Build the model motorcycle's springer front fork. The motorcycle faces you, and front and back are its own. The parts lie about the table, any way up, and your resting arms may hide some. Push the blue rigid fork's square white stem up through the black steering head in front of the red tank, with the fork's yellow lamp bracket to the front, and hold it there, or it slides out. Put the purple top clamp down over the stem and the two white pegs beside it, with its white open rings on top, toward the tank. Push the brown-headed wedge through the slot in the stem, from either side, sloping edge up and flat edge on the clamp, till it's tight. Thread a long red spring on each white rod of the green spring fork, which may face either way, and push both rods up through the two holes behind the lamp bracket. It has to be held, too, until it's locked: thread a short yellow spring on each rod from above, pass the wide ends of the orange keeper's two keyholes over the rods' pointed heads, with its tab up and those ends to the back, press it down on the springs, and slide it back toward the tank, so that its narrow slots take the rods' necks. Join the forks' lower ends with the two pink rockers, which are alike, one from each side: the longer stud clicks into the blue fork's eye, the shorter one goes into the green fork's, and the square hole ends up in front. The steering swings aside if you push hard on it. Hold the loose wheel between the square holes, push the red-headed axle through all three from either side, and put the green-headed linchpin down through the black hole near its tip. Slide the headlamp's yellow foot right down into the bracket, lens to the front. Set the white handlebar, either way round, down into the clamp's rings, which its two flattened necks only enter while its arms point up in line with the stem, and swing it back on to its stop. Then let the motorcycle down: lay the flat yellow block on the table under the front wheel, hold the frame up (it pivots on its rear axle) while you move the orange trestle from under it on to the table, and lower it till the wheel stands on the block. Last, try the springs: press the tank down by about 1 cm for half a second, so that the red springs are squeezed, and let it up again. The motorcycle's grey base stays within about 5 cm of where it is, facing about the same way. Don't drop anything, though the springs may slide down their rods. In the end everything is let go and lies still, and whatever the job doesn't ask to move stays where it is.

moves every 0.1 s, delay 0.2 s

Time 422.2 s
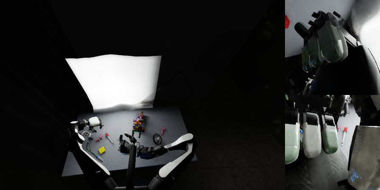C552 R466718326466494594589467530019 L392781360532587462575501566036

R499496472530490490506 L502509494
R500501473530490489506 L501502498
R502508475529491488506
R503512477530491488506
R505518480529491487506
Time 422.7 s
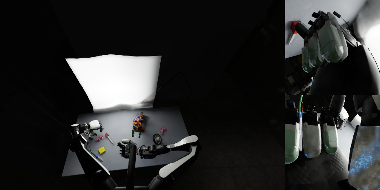C552 R464714310444455569575437520021 L392788356533585459575503566036

R507523483530492486506
R511529490530493485506
R513533495528494484506
R517537501528494483506
R519539505528495482506
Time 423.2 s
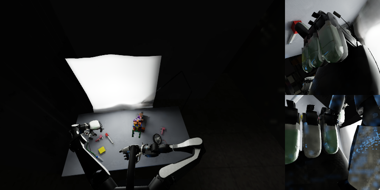C552 R467725299422444529556418492023 L392788356533585459575503566036

R524542511528496481506
R528545514529495480506
R533545521527496479506
R536544525525498478506
R537538529522499479506
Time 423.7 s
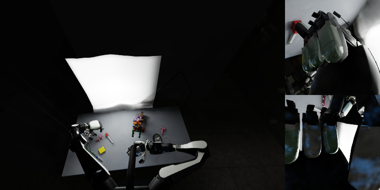C552 R477745301406467494532417454025 L392788356533585459575503566036

R538533529520499480506
R538527533518501482506
R540526533518501482506
R544523536517502482507
R547522537517502481506
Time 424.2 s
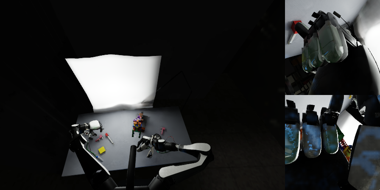C552 R495762314401505485508433426027 L392788356533585459575503566036

R549518539516503481507
R550515538515503482506
R550510537515504483507
R551508536514504483506
R552506536513504484507
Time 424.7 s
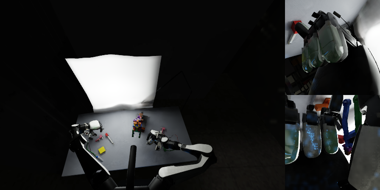C552 R517771332408538493489457410030 L392788356533585459575503566036

R553504537513505485506
R556502537513505485507
R559501538513505485507
R560503538512504486508
R561506537511503487507
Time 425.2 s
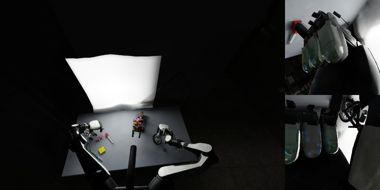C552 R541773350420560511475484405033 L392788356533585459575503566036

R560515533508501490506
R557525529504499493505
R543536517499498495505
R528543508495498497505
R508535502496498499505
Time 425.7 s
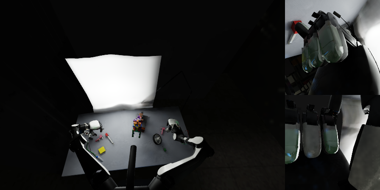C552 R567778367429566524470502405036 L392788356533585459575503566036

R496524500497499499500
R494512500
R496504501
hold
hold
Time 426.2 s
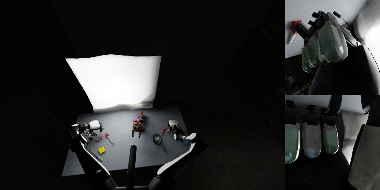C552 R570790368430568519472498404036 L392788356533585459575503566036

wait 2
R494506502
R489510503
R488510501
R488510501
R491509502
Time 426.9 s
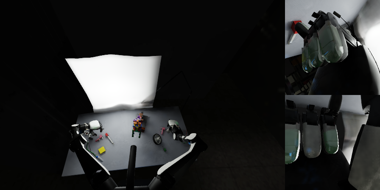C552 R569791369430569520472499404036 L392788356533585459575503566036

R491507503
R492506501
R493505501
R494505502
R494506502
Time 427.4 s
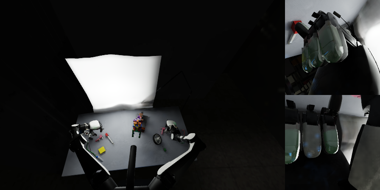C552 R565795370430568519472498404036 L392788356533585459575503566036

R494506501
R495504500500499501462
R497502500500499501462
R500501500501500500477
R500500500500500500483
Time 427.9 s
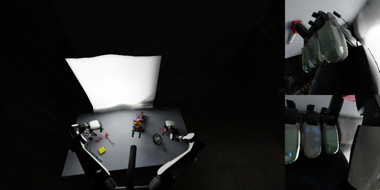C552 R563797371429568520472498404023 L392788356533585459575503566036

R499501499500500500483
R500501499500500500483
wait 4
L501508498
L503514496
L503513496
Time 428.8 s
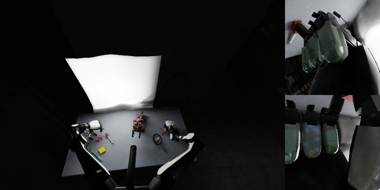C552 R563797371429567520472499404020 L392788356532585459575503566036

L504512494
L504510495
L505509495
L504507496
L504507496
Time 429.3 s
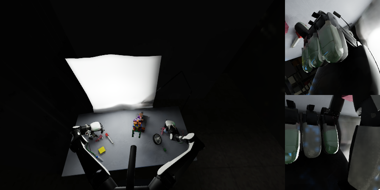C552 R563797371429567520472499404020 L394793354532585459576503565036

L503507496
L504508495
L503507496
L502505497499499499462
L501503499499499500462
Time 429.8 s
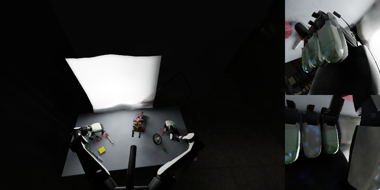C552 R563797371429567520472499404020 L395796352532586459576503565036

L501501499499500500477
L500500500500500500483
L500501500500500500483
L500501500500500500483
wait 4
R500490499 L501490500499499500490
R499481498 L502478500
R489469495498501500490 L516474494493495499490
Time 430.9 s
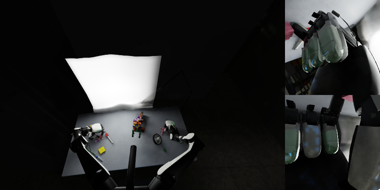C552 R563797371429568520472499404020 L395797352533585459575503566020

R479461492496501500490 L528473490487491498490
R463462488494499505490 L544477492488487497490
R454468486494498507490 L553480498491484498490
R451473484494497508490 L559479509496480498490
R449476482494496509490 L559477519502478500490
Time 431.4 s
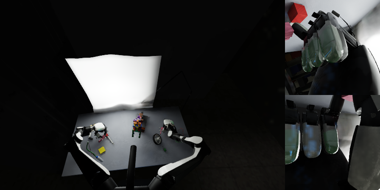C552 R555784366431571514473492404020 L409788349542577451564513576020

R446478478492494509490 L555474522502474504490
R444479475491493509490 L552473520499473507490
R442485471488493508490 L550481501493479510490
R462492482492496505490 L533490492493489506490
R480495495498499504490 L516496491497497503490
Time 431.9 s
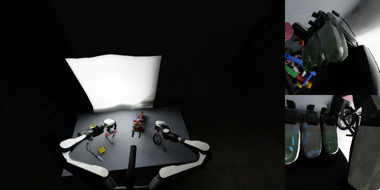C552 R533776354425566495484474405020 L435779358553579470529516594020

R495497501 L503499496
R501499501 L498499500
L498498501
L499499500
hold
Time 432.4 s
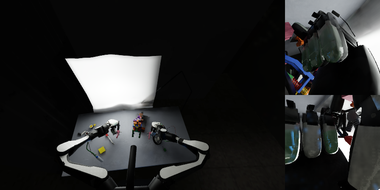C552 R525775351422562490487469406020 L441777356552580470522521595020

hold
hold
R491501498497500499490
R482503495495500499490
R469504490492499500490
R463505486490497499490
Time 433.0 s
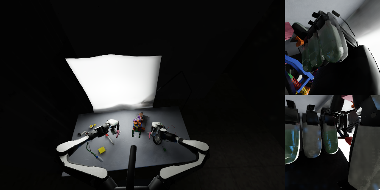C552 R525775350423564490485468407020 L441777356552580470522521595020

R468502491494498500490
R476500497
R488500499
R496500500
hold
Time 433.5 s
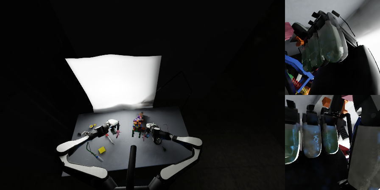C552 R512776346424562482488458410020 L441777356552580470522521595020

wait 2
L512501506499497501490
L525502511499494501490
L542500505494495505490
L552498497489498511490
L556493484484499506490
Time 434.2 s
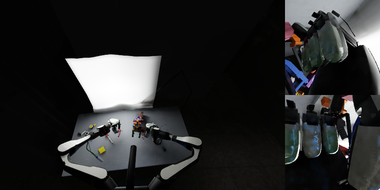C552 R512776346424562482488459410020 L445777359551581473515523596020

L549493476485505505490
L533496481490504503490
L522498490496502501490
L510499497
L504500499
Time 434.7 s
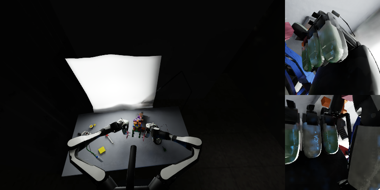C552 R512776346424562482487459410020 L465775352542579456513542590020

hold
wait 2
R497501500499500501490
R494501500499500502490
R495501500
R495500500
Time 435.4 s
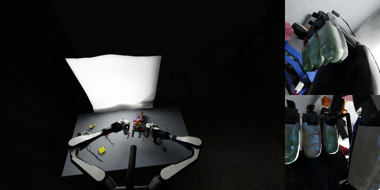C552 R512776347424562482487458410020 L466775352542579456513543589020

R495500501
R494499501
R493499500
R493500500
R493500500
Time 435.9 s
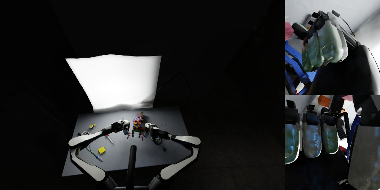C552 R509776347423561482488458410020 L466775352542579456513543589020

R495500500
R497500500
hold
hold
hold
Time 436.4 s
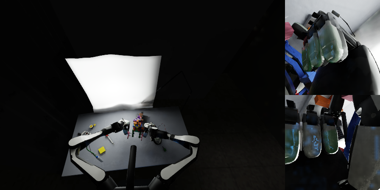C552 R507776347423561481488458410020 L466775352542579456513543589020

L502501499
L504501499500499500490
L505501499
L506501498
L507501498
L507500498
L508499499501500500490
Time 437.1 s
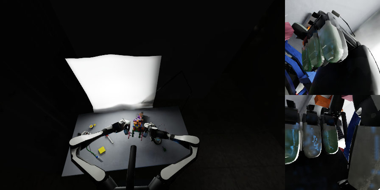C552 R507776347423561482488458410020 L468775352542580457512542590020

L508499499
L505500499
L503499499
L502499499
L502500499
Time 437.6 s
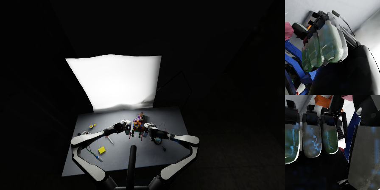C552 R507776347423561482488458410020 L470775352542580457511542590020

hold
hold
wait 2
R498499500 L503499499
R496499500 L505499499
R494499500500500501490 L507499499500501499490
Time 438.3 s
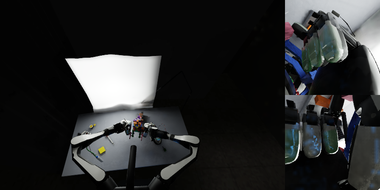C552 R507776347423561482488458410020 L471775351542580457511542590020

R493499500 L508499498
R491499500 L510499498500501498490
R489498500501500503490 L511498498
R489498499 L511498497500502498490
R488498499500499503490 L510499497
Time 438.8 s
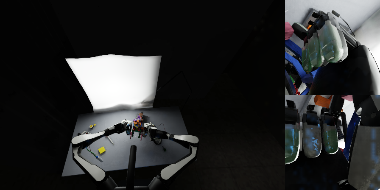C552 R506776347423562483486458410020 L472775351542580458512541590020

R486497499500498503490 L511498497
R486497499501499503490 L512498496500502497490
R489497499 L512498496500502497490
R492498499 L511498497500502497490
R492498498 L510498497499501497490
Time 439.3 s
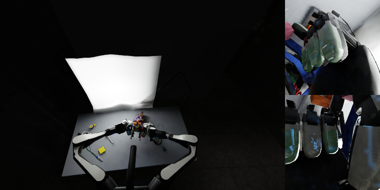C552 R504776347423561484486459410020 L474775351541581458512541590020

R492498498 L510498497499501497490
R492498499 L510498497499501497490
R492497499 L510498497499501497490
R493498498 L510498497499501497490
R493498499 L510498497499501497490
R495498499500499502519 L507498498500501498518
R498499499500500501519 L504498498500501498518
R500499500500500500515 L501498499500500499515
R505501499500500498509 L497499501500500501509
R505501499499500499507 L497500500500500501507
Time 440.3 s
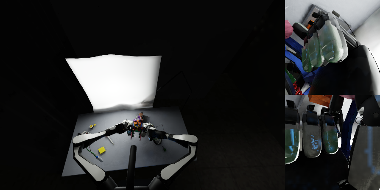C552 R503776348422561484487459410026 L474775351542581458513541590025

R504501499499500499506 L498500500499499500506
R504501499499500499505 L498500500499499500505
R504501499500500499505 L498500500
R504501499500500499505 L498500500
R504501499500500499505 L498500500
